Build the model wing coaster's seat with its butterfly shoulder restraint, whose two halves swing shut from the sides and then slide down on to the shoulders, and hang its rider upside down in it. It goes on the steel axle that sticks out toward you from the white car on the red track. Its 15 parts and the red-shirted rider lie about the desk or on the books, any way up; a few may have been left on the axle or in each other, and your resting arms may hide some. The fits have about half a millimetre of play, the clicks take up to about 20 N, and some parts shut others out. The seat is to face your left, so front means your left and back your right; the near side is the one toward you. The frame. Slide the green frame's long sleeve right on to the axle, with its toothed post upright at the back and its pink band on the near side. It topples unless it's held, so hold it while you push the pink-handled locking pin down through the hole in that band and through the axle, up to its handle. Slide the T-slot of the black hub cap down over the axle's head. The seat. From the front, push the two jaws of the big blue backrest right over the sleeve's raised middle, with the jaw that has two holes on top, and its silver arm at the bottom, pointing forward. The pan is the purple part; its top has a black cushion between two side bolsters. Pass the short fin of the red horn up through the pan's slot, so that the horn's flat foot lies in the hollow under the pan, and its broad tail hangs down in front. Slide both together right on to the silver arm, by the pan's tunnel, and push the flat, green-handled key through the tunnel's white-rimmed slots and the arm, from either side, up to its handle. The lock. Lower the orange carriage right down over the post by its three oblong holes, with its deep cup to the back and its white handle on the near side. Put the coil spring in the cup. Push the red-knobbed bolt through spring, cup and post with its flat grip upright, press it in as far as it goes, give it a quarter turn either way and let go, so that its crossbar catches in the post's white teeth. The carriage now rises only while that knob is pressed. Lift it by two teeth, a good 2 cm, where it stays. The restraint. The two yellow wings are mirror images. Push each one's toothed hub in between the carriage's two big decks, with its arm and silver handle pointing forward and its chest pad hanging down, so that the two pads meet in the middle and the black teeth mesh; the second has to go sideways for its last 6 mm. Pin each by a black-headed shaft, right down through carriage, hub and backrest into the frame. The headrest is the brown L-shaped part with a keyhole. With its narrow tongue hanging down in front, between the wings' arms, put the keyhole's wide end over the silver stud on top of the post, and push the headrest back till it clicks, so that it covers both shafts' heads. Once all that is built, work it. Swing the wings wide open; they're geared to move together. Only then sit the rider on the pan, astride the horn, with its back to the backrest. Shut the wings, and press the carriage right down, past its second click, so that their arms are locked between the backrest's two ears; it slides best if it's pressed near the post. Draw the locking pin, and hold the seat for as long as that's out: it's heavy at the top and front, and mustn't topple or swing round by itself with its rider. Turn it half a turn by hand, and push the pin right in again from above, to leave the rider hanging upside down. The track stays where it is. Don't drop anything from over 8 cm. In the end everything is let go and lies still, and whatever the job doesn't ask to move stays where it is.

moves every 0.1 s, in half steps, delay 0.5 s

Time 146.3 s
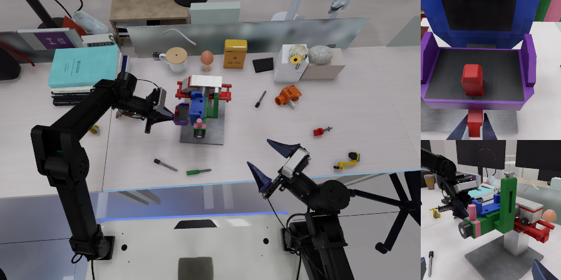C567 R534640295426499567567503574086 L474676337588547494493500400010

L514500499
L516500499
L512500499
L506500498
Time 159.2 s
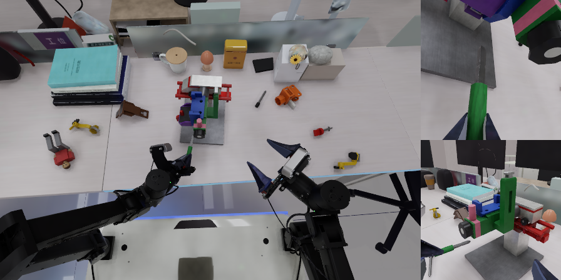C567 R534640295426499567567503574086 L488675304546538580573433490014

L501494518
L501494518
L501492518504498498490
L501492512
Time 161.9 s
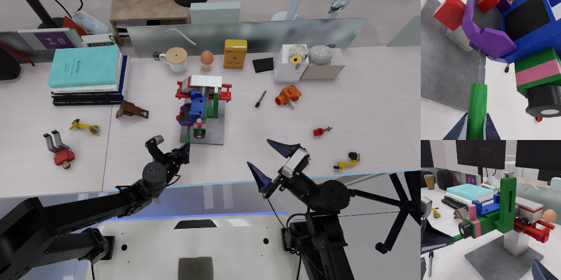C567 R534640295426499567567503574086 L487673312545529584559420496014

L503500510
L503500510
L503500512
L501498514
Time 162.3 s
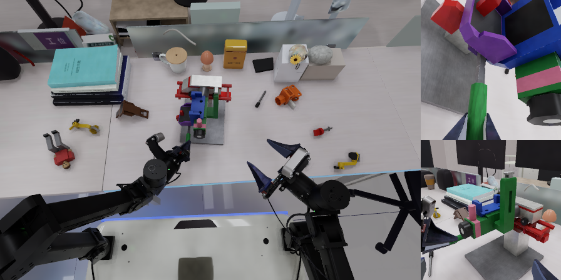C567 R534640295426499567567503574086 L487673314545529584559420496014

L501498518
L501498522
L500500500500500500490
L500500500500500500490
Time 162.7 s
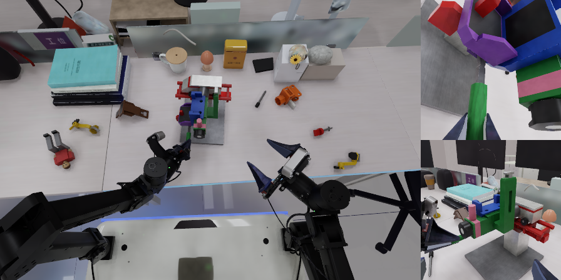C567 R534640295426499567567503574086 L488673315546530584560420496014

hold
hold
L494494502502496498490
L490490501502492496490
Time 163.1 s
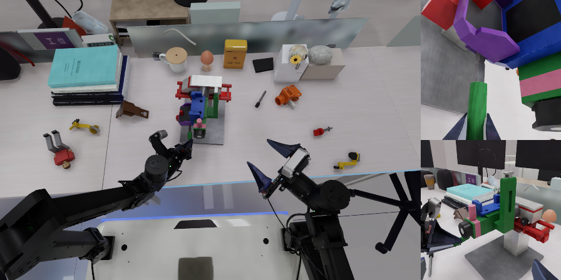C567 R534640295426499567567503574086 L489674316549531582560420495014

L488490501502490496490
L490490501502492496490
L494490504504494496490
L496490508504496496490
L495488512504496496490
L497488514
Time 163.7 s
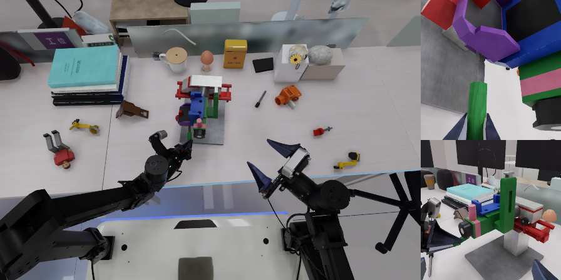C567 R534640295426499567567503574086 L488674315547531583560420496014

L497488518
L497488520
L497488524
L497488528
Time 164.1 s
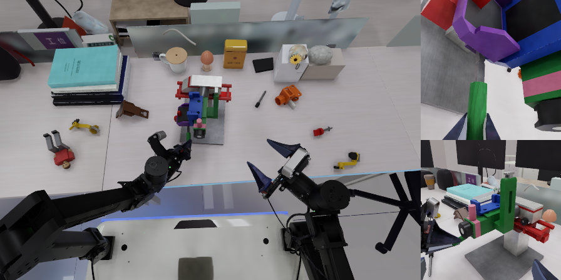C567 R534640295426499567567503574086 L488674315547531583560420496014

L494486530504494496490
L500500500500500500490
L500500500500500500490
L498498504
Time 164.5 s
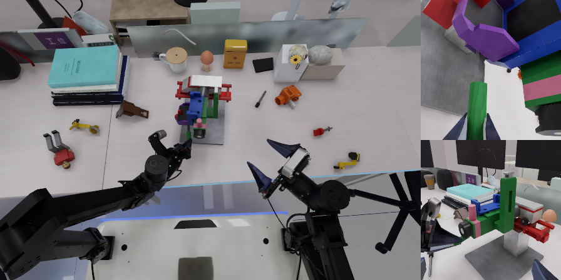C567 R534640295426499567567503574086 L488675316547531582560420496014

L498496504
L494490504502496496490
L490484501504492494490
L484478501504488494490
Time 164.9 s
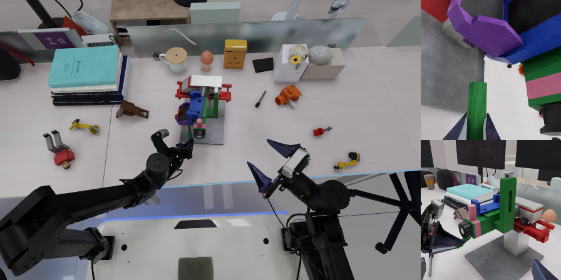C567 R534640295426499567567503574086 L490676316549533581561421495014

L484478503506488494490
L488482505504490494490
L494484506504494494490
L493486510504494494490
L493484514504494496490
L495484518504494494490
L495486520504494494490
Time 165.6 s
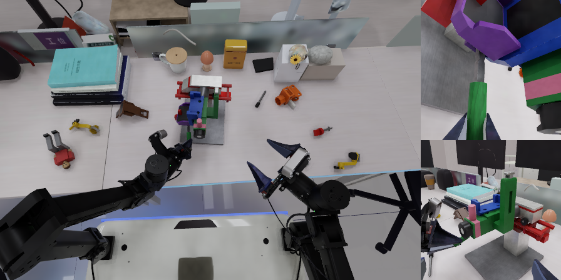C567 R534640295426499567567503574086 L488675316547532582561421496014

L495484526504494494490
L494484532504494494490
L492482540504492494490
L488478541506490494490
L484474545508486494490
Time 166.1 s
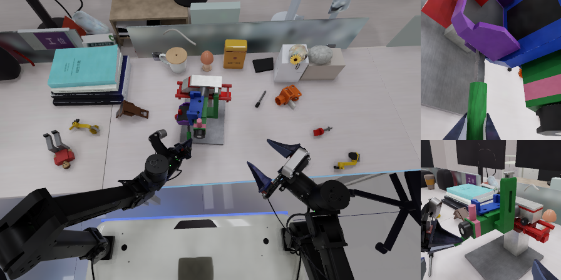C567 R534640295426499567567503574086 L488675316547532582560420496014

L479470549508482494490
L475468553510480495490
L500500500500500500490
L500500500500500500490
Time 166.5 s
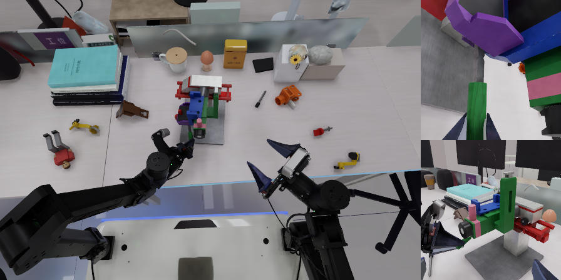C567 R534640295426499567567503574086 L491676317551534579561421494014

L498496506
L498496506
L492490506502494498490
L486484505504490496490
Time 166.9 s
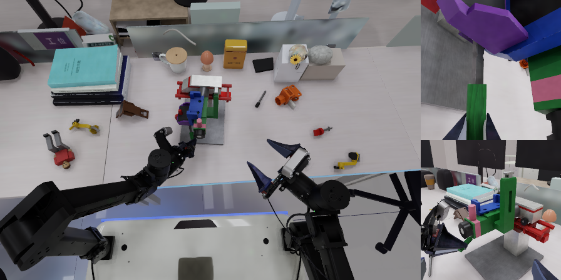C567 R534640295426499567567503574086 L492677317553535577561421494014

L482478505506486494490
L478474507508484494490
L476472507510482493490
L476470509510480493490
L481474511508484492490
L485478511506488494490
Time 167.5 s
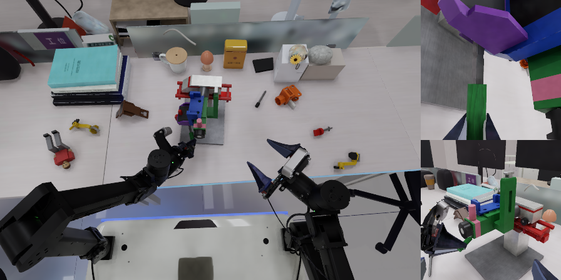C567 R534640295426499567567503574086 L491677317552535578561421495014

L487478515506490494490
L489480519506490494490
L489480523506490494490
L489478525506490494490
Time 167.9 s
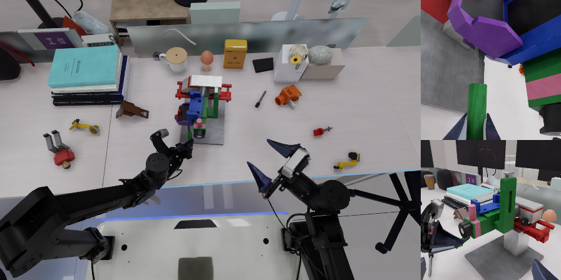C567 R534640295426499567567503574086 L489675316548533581561421496014

L488478531506490494490
L490478538506490494490
L488476543508490494490
L484474543508486494490
L480470547510484493490
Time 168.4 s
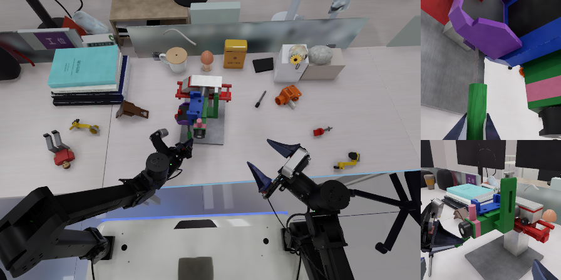C567 R534640295426499567567503574086 L489675317548533581561421496014

L475468551510482493490
L473466555510480493490
L473464559512476493490
L469462558512474493490
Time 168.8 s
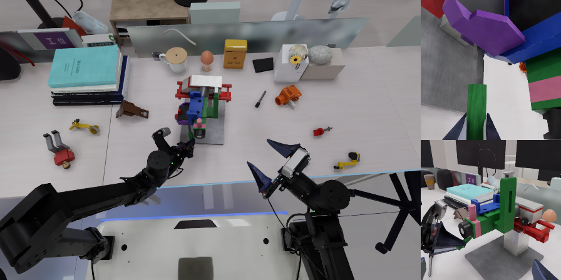C567 R534640295426499567567503574086 L491677317552534578561421495014

L500500500500500500490
L500500500
L498496506
L498494508
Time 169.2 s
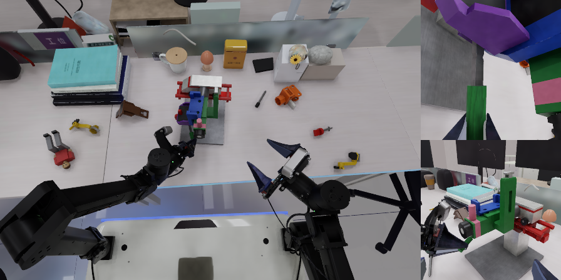C567 R534640295426499567567503574086 L492678318554536576560421494014

L492488508502494496490
L486482505504490496490
L482478505506486494490
L478474509508482494490
L476470509510482493490
L474468509510480493490
L473466511512480493490
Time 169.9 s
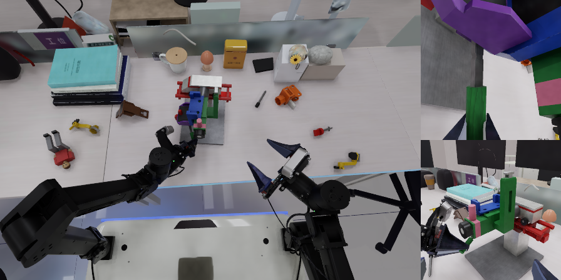C567 R534640295426499567567503574086 L492678318554536576561421494014

L483468511510484493490
L487472511508488492490
L491474512508492492490
L493474514508492492490
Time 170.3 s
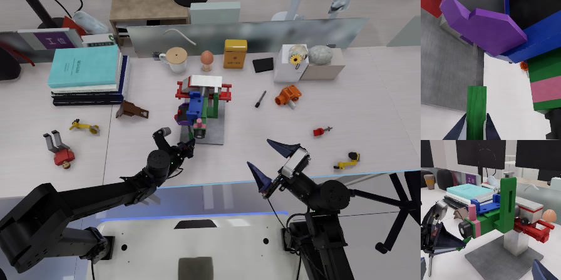C567 R534640295426499567567503574086 L489676317549534580561421496014

L493474518506492492490
L493474522506492492490
L495476524508494492490
L497476528508494492490
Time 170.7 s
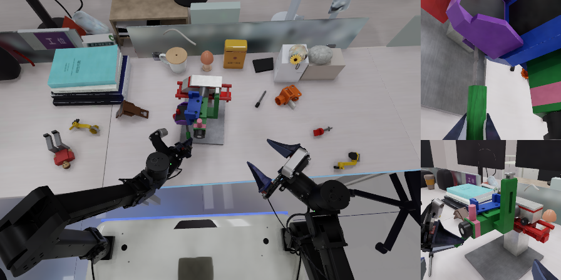C567 R534640295426499567567503574086 L488676317547533582561421497014

L496472534508494492490
L494472538508492492490
L492470538508490492490
L488466541510488493490
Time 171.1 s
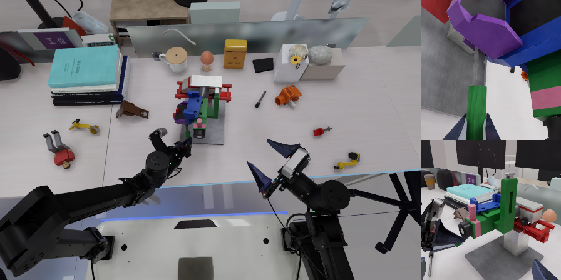C567 R534640295426499567567503574086 L488676318547533582561421497014

L486464545510486493490
L483464549512486493490
L481462553512484493490
L479458551512482493490
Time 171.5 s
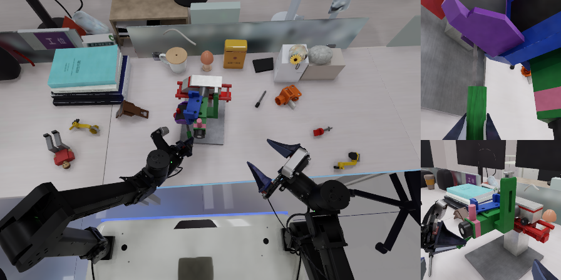C567 R534640295426499567567503574086 L490677319549534580561421497014

L500500500500500500490
L500500500
L500494506
L500494506
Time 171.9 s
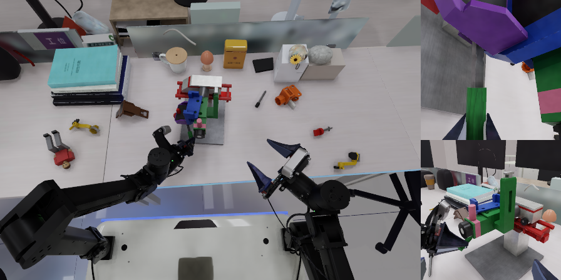C567 R534640295426499567567503574086 L491678319552536577561421496014

L494488506504494496490
L490480505506492496490
L486474505508488494490
L484470505510486493490
L484464507511484491490
L482460507512484491490
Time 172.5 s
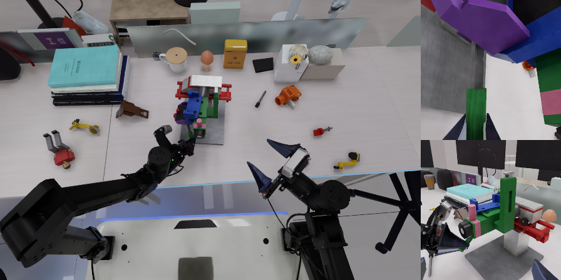C567 R534640295426499567567503574086 L491678319552536577561421496014

L484464509511486491490
L489470511510488493490
L493472512508490492490
L493472516508492492490
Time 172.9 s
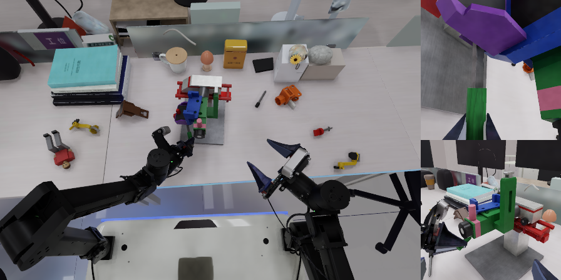C567 R534640295426499567567503574086 L489677318550535580562421496014

L495474520508494492490
L495472522508494492490
L499472524508494492490
L501470528508494492490
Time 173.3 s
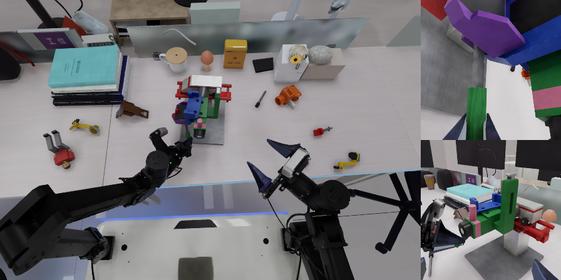C567 R534640295426499567567503574086 L488676318547534582561421497014

L498470532508494492490
L496468534510494493490
L496468536510494493490
L494466540510492493490
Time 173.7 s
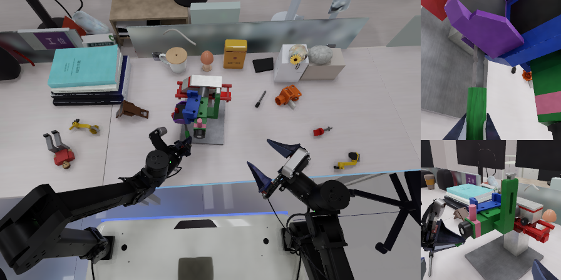C567 R534640295426499567567503574086 L488676319547534582561421498014

L492462546511490491490
L488460543512488491490
L484458541512484491490
L482456539514484491490
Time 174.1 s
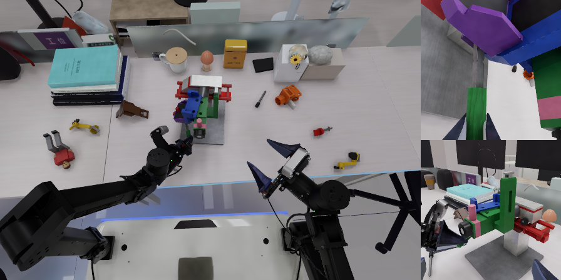C567 R534640295426499567567503574086 L489677320548535580561421497014

L482456539514482491490
L482454539514482491490
L482454539514482491490
L482456539514482491490
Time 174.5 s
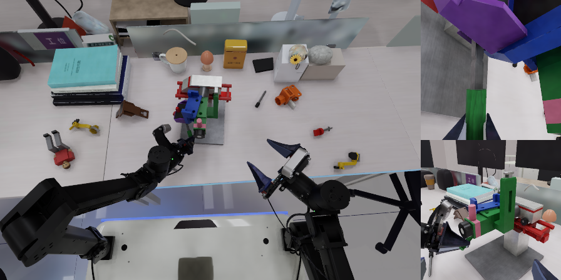C567 R534640295426499567567503574086 L490678320551536578562421497014

L482456539514482491490
L480454531514482491490
L481456523514482491490
L481456517514482491490
L479456511514482491490
L482458505515484489490
L486460505513488489490
L492464508511490491490
L495468510509492490490
